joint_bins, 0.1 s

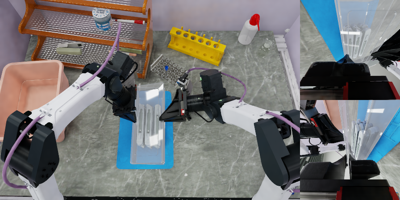R joints 20 111 57 8 -63 47, 300 -23 101, 0 95 -32, 1 -32 -95, 8. L joints -28 112 87 -56 17 -27, 298 77 86, 1 -34 -94, -2 -94 34, 0. Camera 14 -5 845, 42 3 -91, 2 -100 -3

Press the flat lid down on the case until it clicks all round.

128 128 128 128 127 128 0 128 128 127 129 128 128 0
